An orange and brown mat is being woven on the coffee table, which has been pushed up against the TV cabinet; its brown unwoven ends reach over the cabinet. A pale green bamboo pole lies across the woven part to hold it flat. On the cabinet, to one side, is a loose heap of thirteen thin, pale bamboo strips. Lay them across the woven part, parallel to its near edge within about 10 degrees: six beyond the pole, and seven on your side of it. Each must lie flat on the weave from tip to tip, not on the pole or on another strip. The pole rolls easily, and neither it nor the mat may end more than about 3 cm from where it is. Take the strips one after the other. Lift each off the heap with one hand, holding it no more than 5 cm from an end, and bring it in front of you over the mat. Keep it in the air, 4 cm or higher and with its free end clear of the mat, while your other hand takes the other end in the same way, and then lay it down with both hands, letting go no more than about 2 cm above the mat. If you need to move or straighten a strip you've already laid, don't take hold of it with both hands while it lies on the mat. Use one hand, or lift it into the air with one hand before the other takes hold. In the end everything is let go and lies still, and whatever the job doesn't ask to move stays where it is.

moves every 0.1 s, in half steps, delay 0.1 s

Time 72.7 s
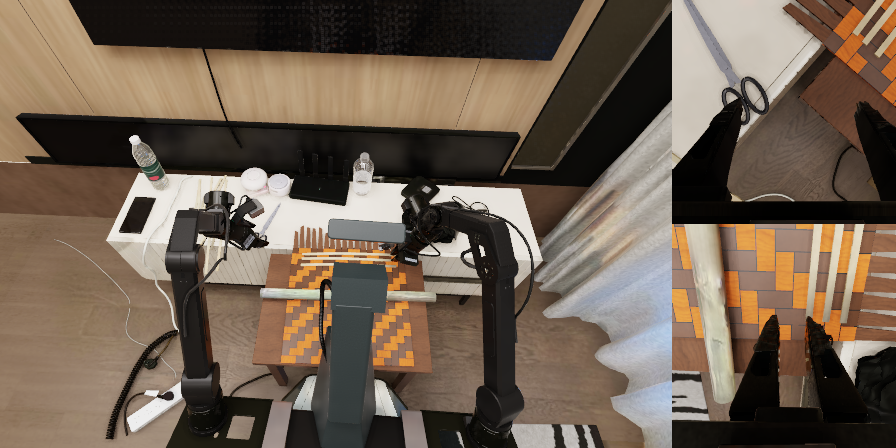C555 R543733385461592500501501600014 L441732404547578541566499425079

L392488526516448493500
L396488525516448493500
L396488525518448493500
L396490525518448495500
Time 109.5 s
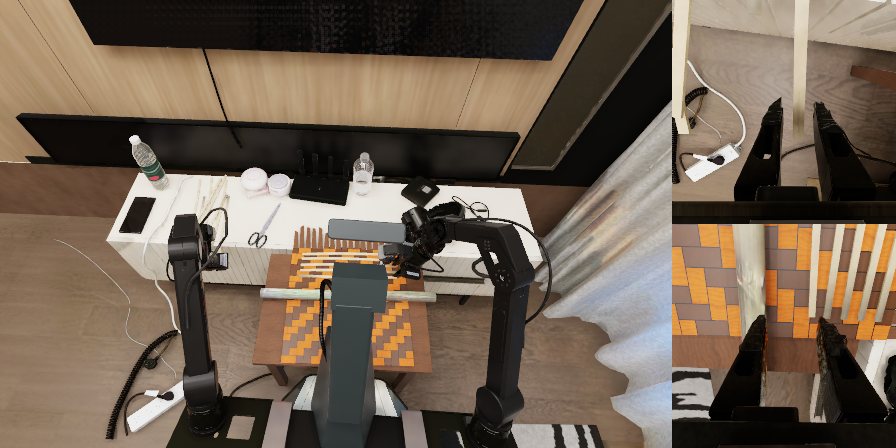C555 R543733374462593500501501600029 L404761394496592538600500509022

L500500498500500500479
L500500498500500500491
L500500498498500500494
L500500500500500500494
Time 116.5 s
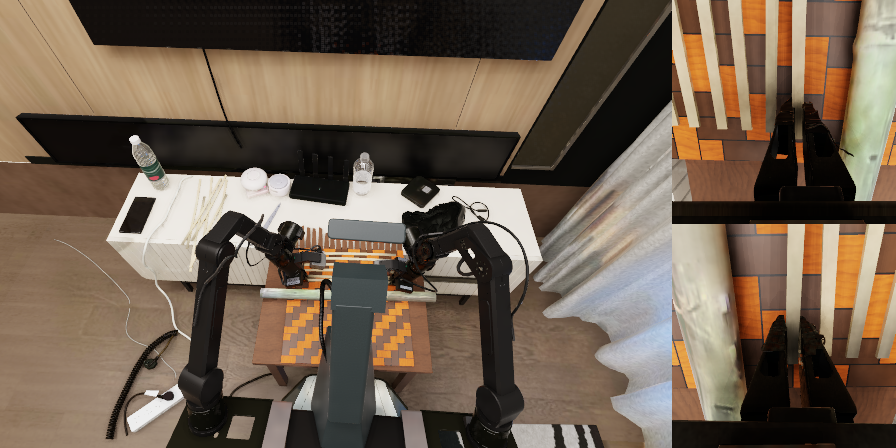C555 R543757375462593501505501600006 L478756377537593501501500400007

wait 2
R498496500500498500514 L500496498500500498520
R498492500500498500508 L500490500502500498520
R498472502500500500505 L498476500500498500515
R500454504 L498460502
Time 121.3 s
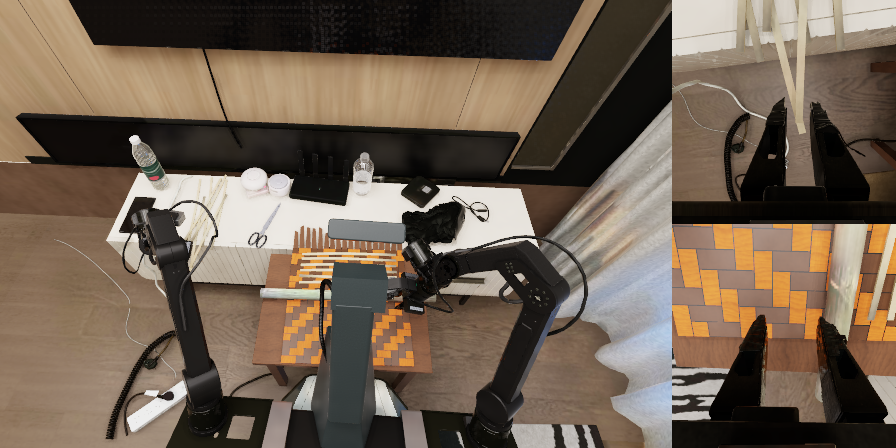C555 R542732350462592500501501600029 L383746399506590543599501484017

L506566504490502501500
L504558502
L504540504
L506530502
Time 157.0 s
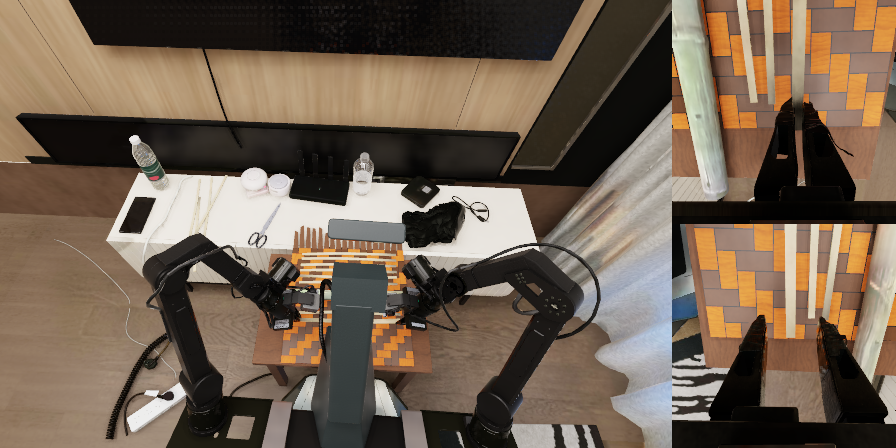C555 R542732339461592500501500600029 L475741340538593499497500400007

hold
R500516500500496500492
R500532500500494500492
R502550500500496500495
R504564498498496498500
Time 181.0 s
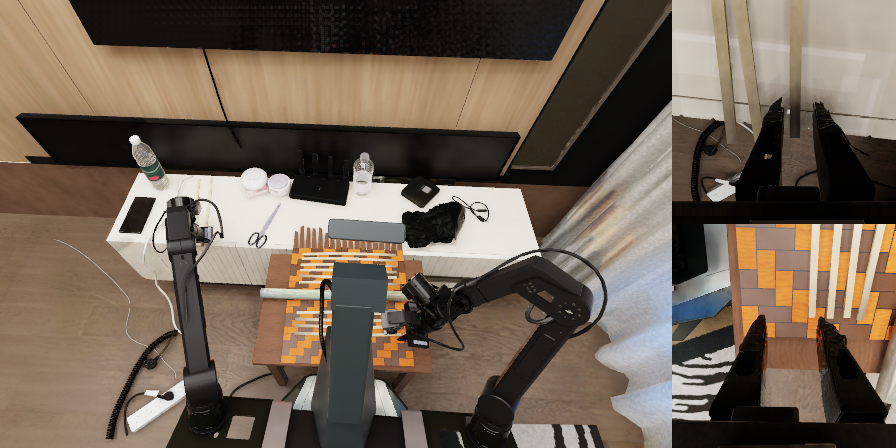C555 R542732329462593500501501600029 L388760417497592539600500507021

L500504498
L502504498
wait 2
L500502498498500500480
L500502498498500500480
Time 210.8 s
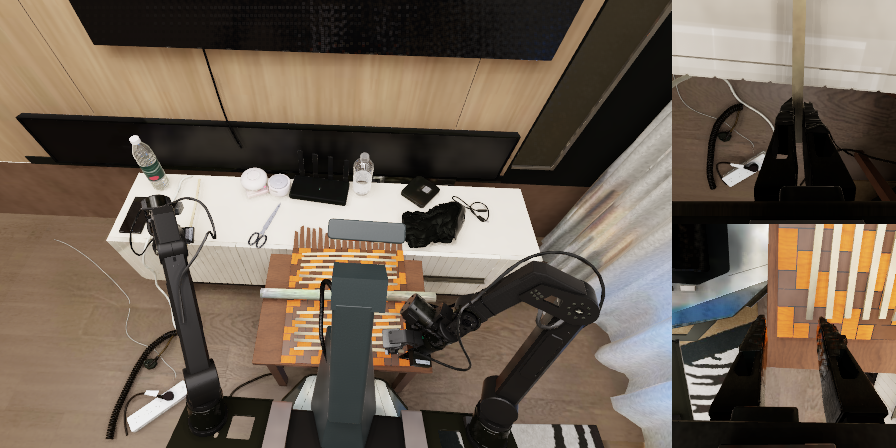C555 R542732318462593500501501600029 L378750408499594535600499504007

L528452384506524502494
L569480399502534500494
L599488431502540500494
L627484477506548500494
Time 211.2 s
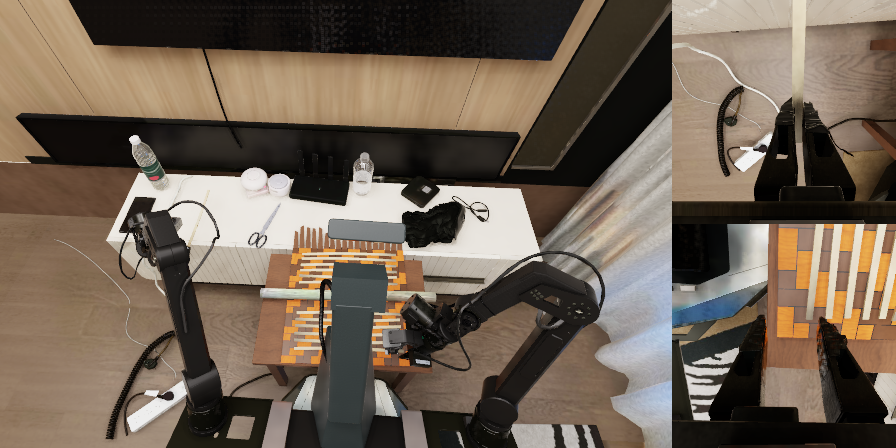C555 R542732318462593500501501600029 L386743388505594535599500487007

L634482499506550500494
L633484503506552500494
L630484499506552500494
L623484475508552499494
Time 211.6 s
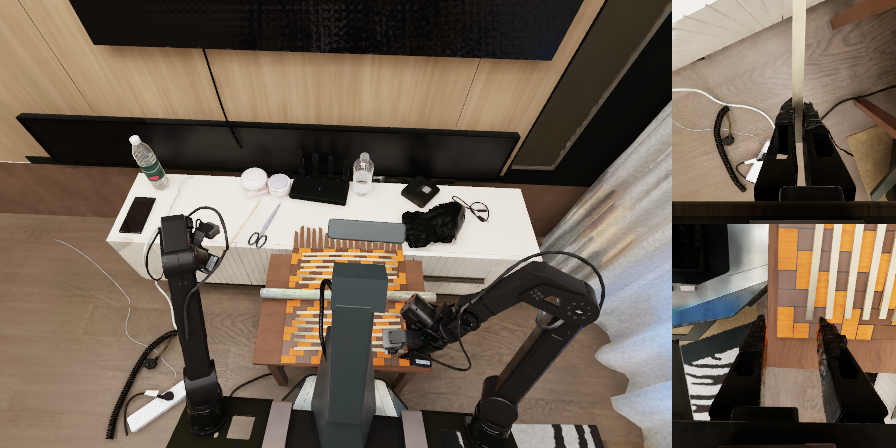C555 R542732318462593500501501600029 L408743385516594531591499459007

L617484456508552499494
L607484432506550498494
L603486421506550498494
L596486413506548498494
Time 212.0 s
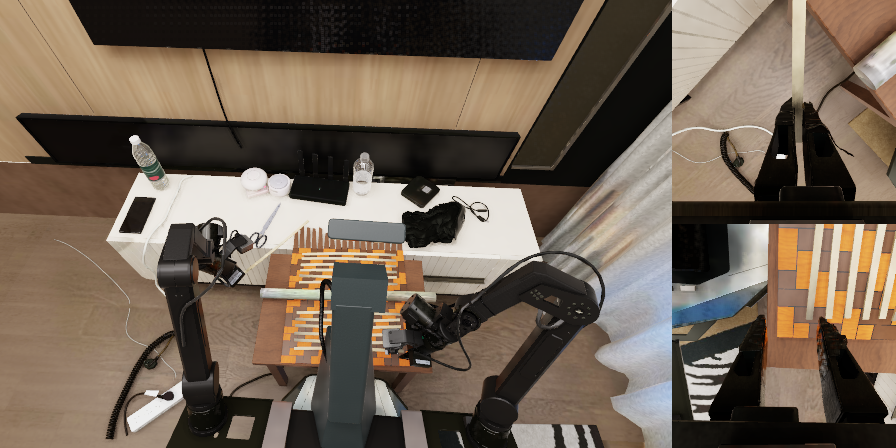C555 R542732318462593500501501600029 L432743373527593524568499427007

L596486407506548498494
L592486405506546498494
L591486401506546496494
L591488399506544494494
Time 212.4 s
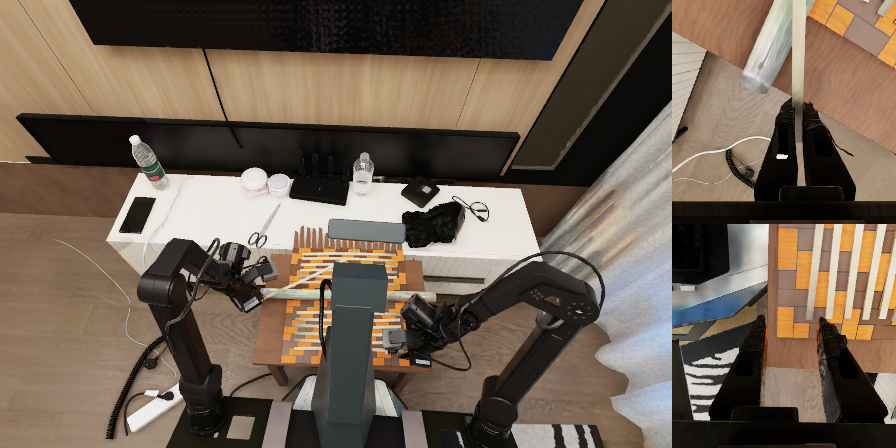C555 R542732318462593500501501600029 L450743354532594514542499409007

L591488397504544494494
L589490397504542494494
L587488402503540492494
L576490414501536492494
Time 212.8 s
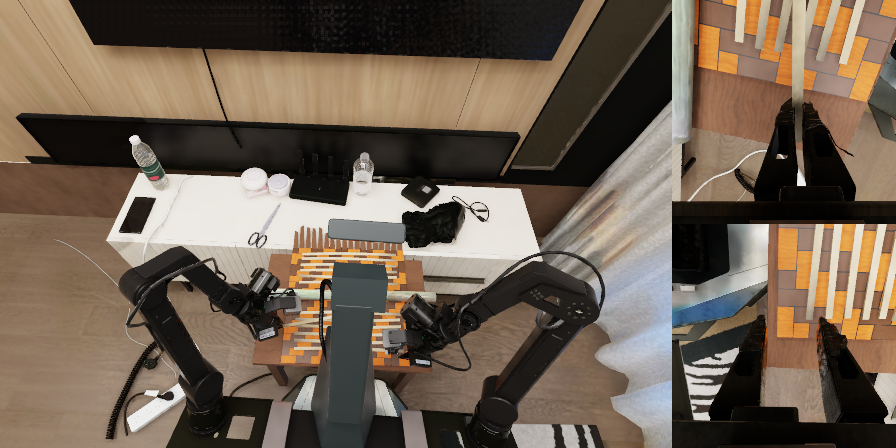C555 R542732318462593500501501600029 L465742334535594506516500401007

L565492427502530494494
L551494450502520494494
L541494463500516494494
L525492484502508496494
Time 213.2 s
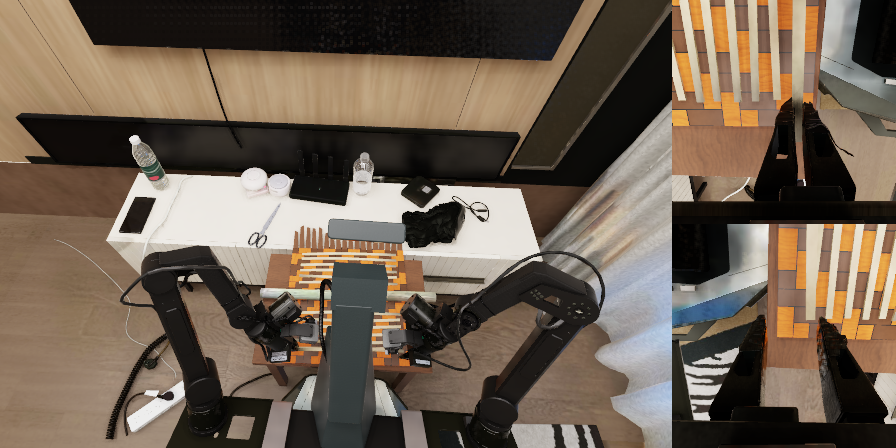C555 R542732318462593500501501600029 L475742320536593499498500400007

L516492499
L513490507502498494494
L513492507500496494494
L513492507500496494494
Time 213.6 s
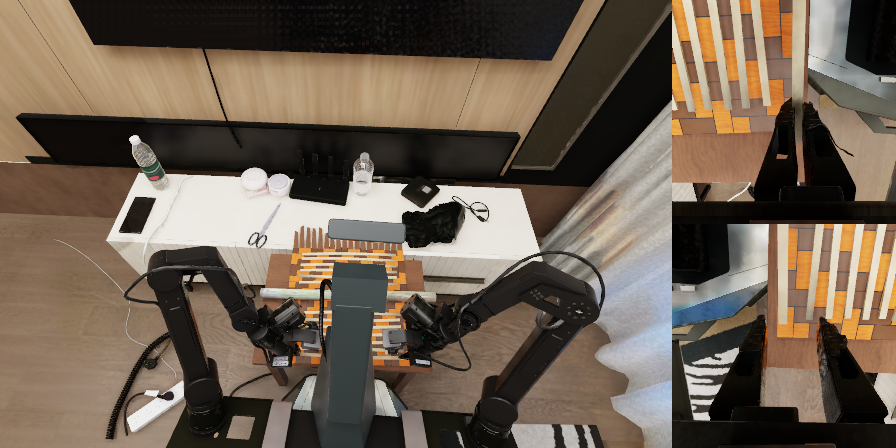C555 R542732318462593500501501600029 L476742318535594498495500400007

L513492509502498494494
L509492507
L506494506
L502496502
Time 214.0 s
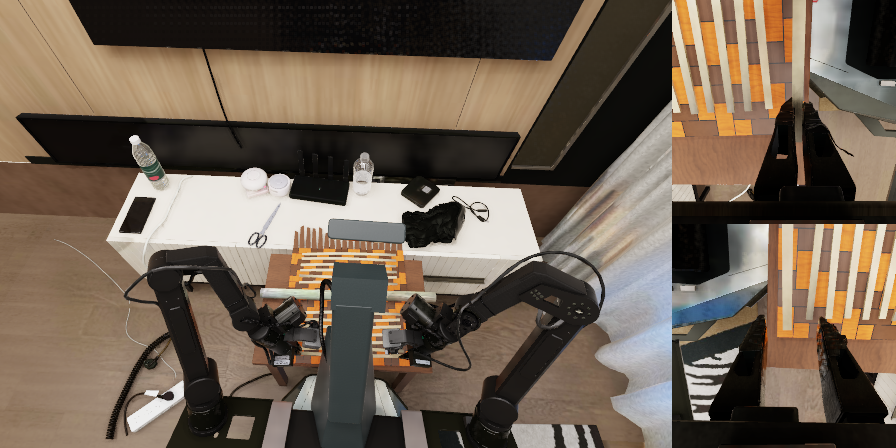C555 R542732318462593500501501600029 L477742318537593498496500400007

hold
hold
hold
hold
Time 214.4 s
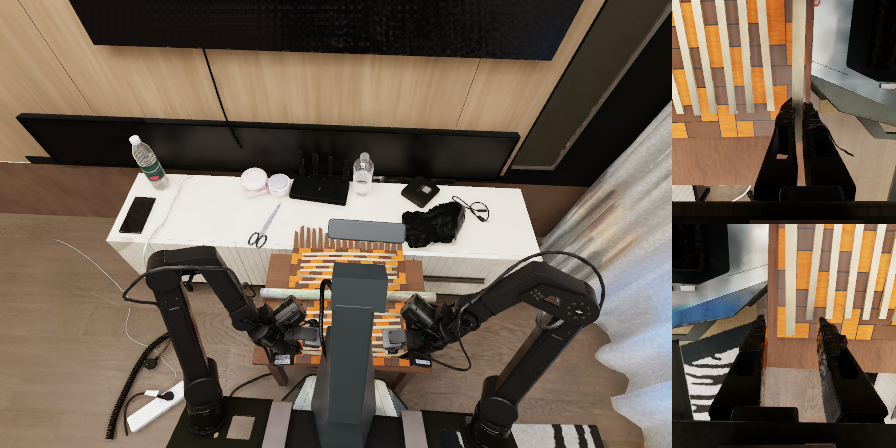C555 R542732318462593500501501600029 L478741319538593499496500400007

hold
R500514500500498500492
R500530500500498502492
R502550500500498500495
R506562498500496498500
R508554495
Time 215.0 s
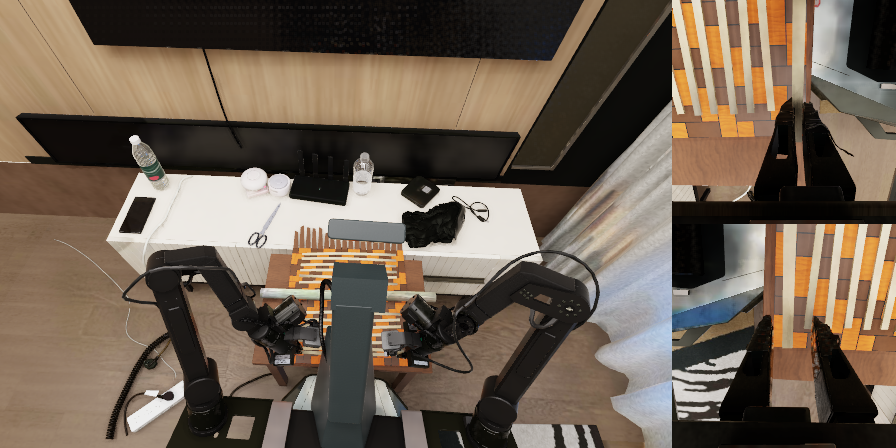C555 R541736318460591500499500600022 L478741319538593499496500400007

R510542493498500494500
R506522496
R502510496
R502504498
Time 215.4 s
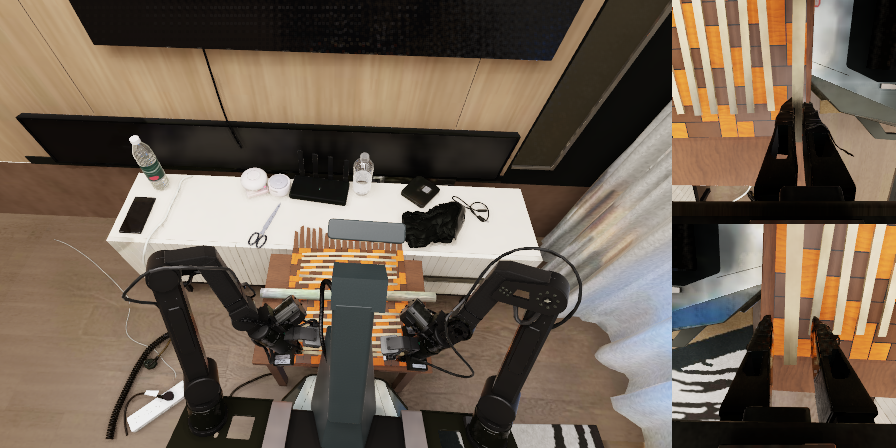C555 R542744318461592499498500600022 L478741319538593499496500400007

R502502498
hold
hold
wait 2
R500500500498500500478
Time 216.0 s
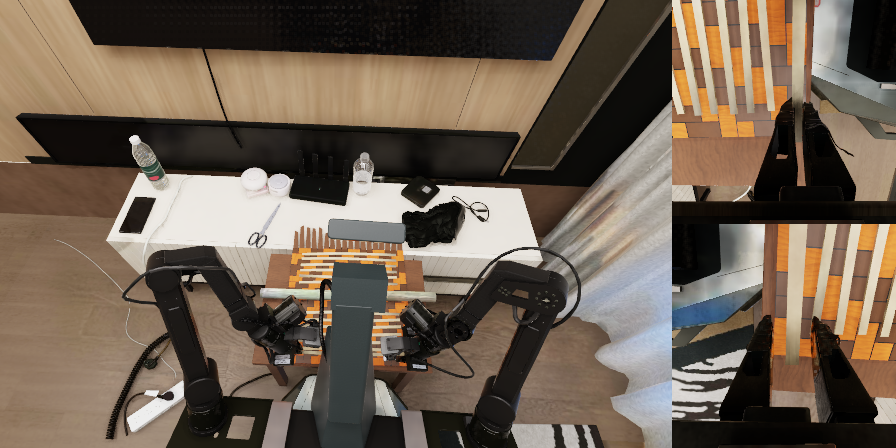C555 R542744317461592499498500600022 L478741319538593499496500400007

R500500500500500500478
R498500502500500500491
R498498500500500500494
R500500500500500500494
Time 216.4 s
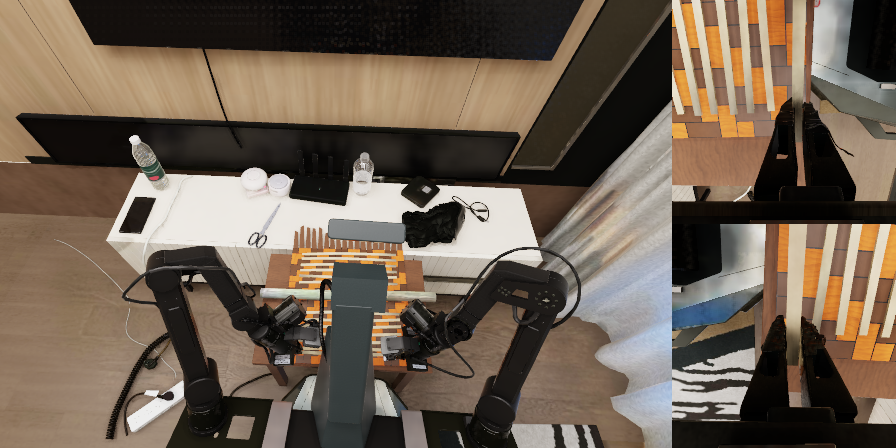C555 R542744317461592499498501600007 L478741319538593499496500400007

R498498500500500500494
R500510504 L500512504
R499520508 L501524508
R501540508 L503546510
R502552506 L503558508498500498494
R502552502 L502558504
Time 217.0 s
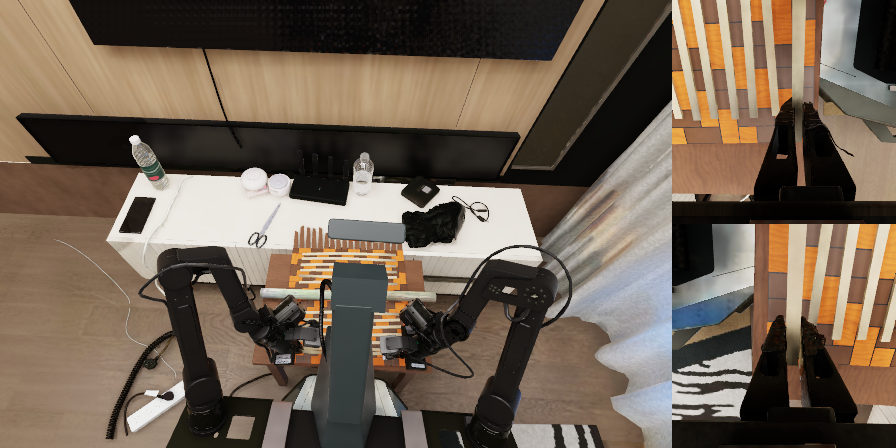C555 R542748319461592499498500600007 L478746320538592499496501400007

R502546500 L500550500
R502534498 L500536498
R502526496 L500526498
R500514498 L500514500
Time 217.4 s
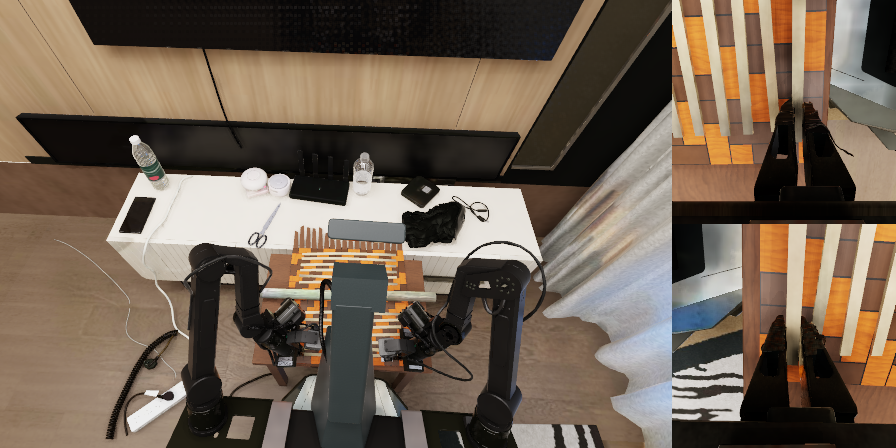C555 R542756320462592499498500600007 L478755321539592499496500400007

R500506498 L502506500
hold
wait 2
R500496498500500500514 L502496500500500500514
R500494498500500500507 L502492500500500500510
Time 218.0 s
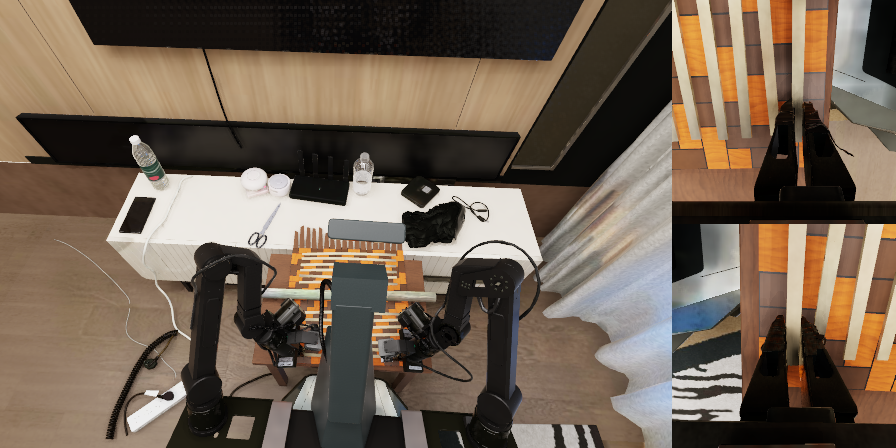C555 R542757320462593499498500600008 L478756321539592498496500400008

R500474500 L498474500500500500507
R502456502 L498456504
R511412513 L489418513
R522380521504502504500 L477388518
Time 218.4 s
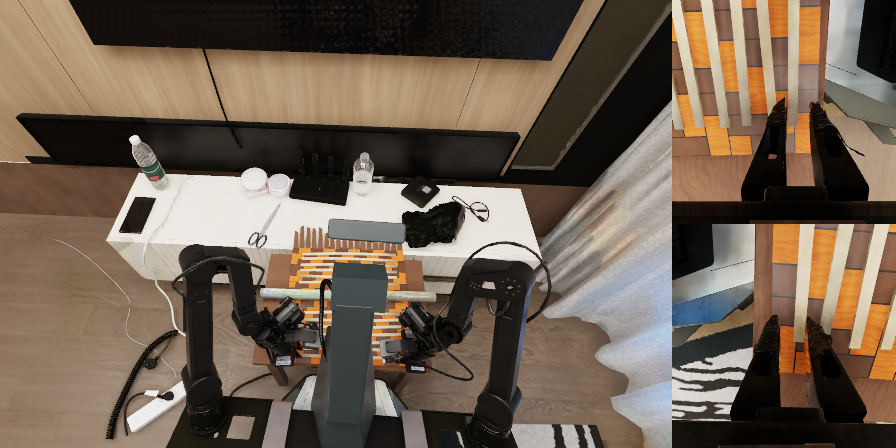C555 R544753318464593495497504600014 L476750320537593497495499400016

R548372531509504507500 L452382527504498494500
R571378537511504511500 L430394531504498494500
R580406530509508507500 L422422528
R576428531508512505500 L430440525
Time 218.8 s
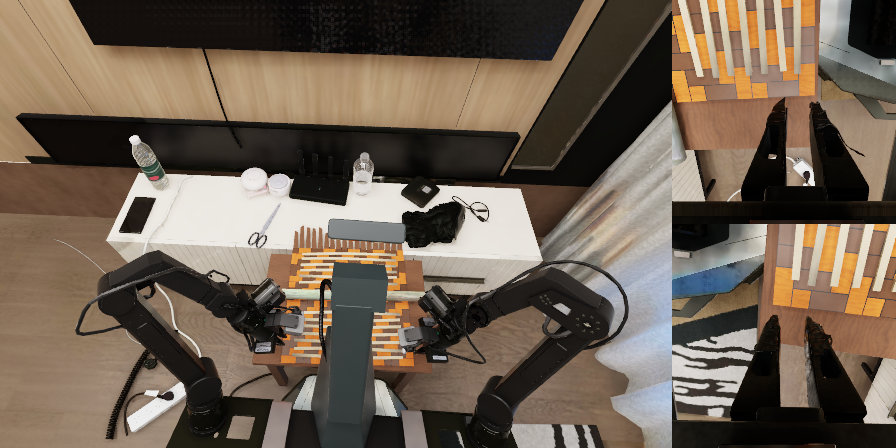C555 R554733320464593494493504600014 L466731324539592497494499400016

R558452522508510501500 L447462520
R545468519506510500500 L461474515
R523482510504506500500 L481488509
R513492509502508498500 L492494505
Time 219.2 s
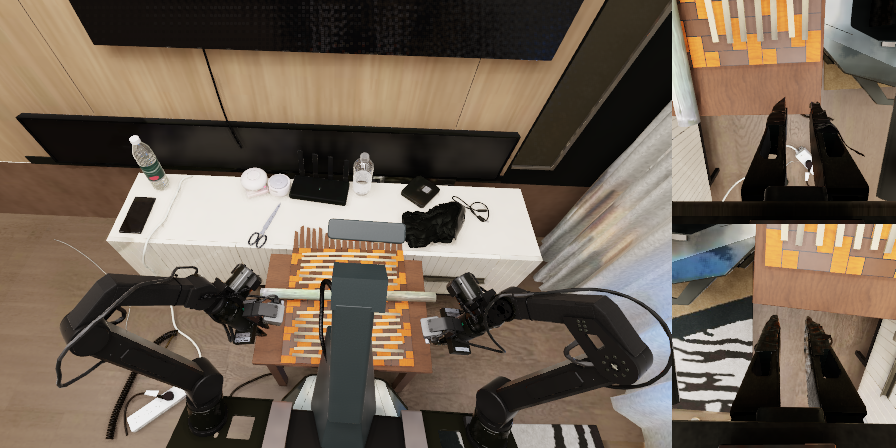C555 R563725323462592497495501600014 L457724326539592498495500400016

R504498504
R502498504
hold
hold
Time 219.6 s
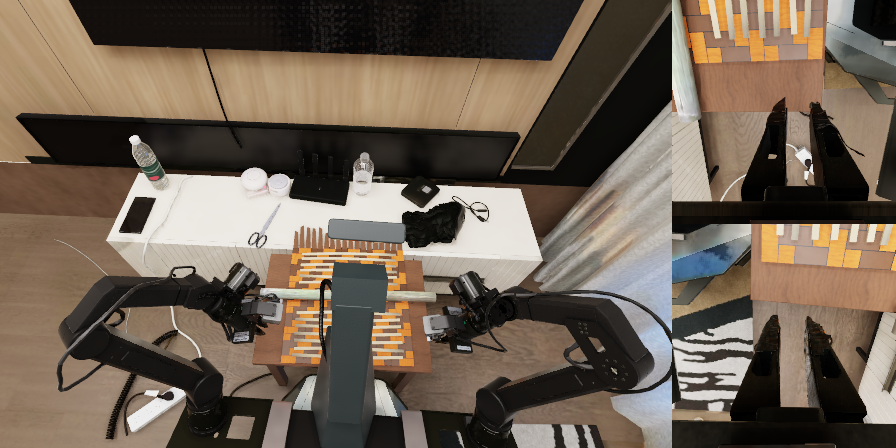C555 R564725323462592498497501600014 L456724327539592498496500400016

hold
hold
hold
hold
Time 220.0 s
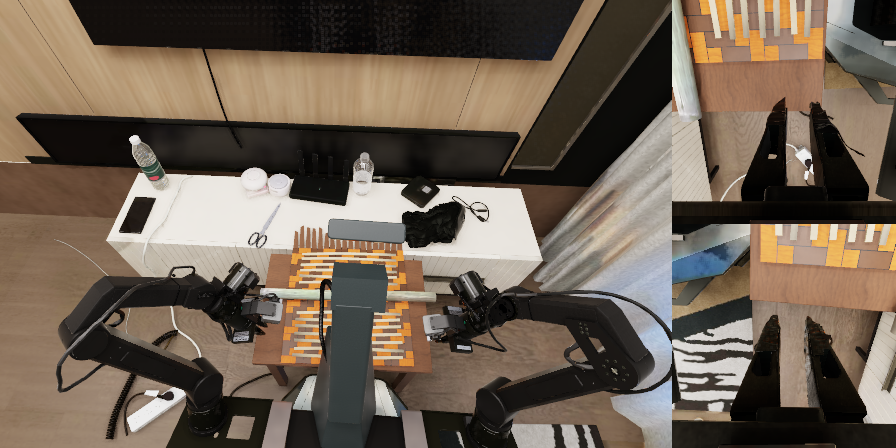C555 R564725323462592498498501600014 L456723327539592498496500400016

hold
hold
hold
hold
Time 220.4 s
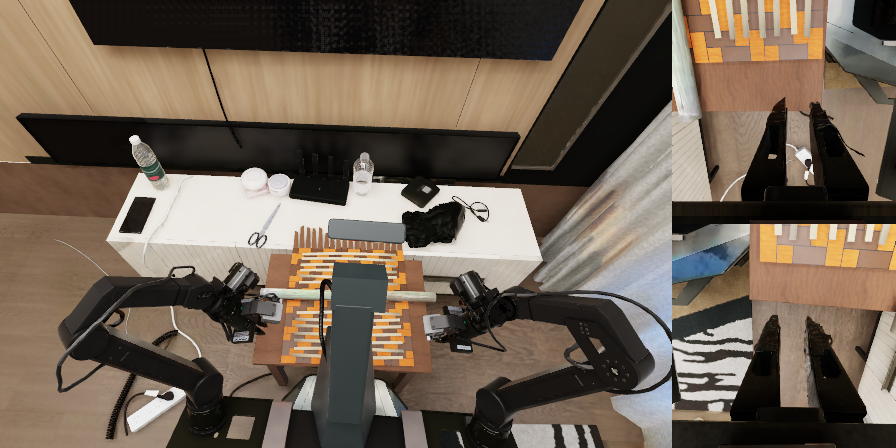C555 R564724323462593498498501600014 L456723327539592498496500400016

hold
hold
hold
hold
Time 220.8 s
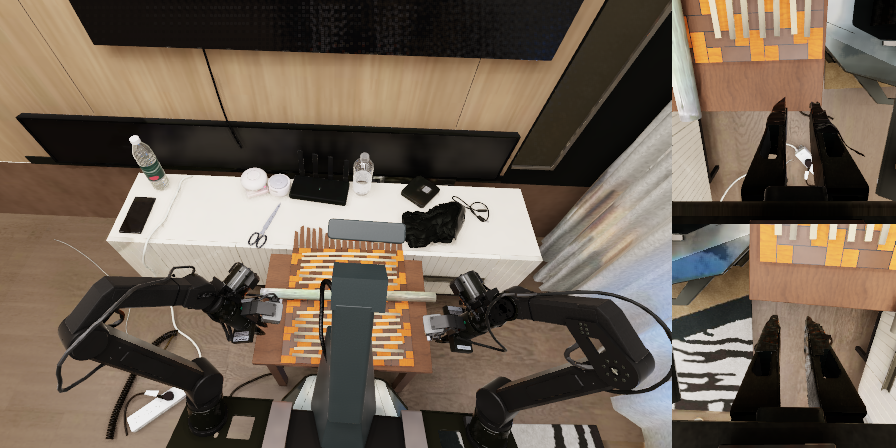C555 R564724323462593498498501600014 L456723327539592498496500400016

done
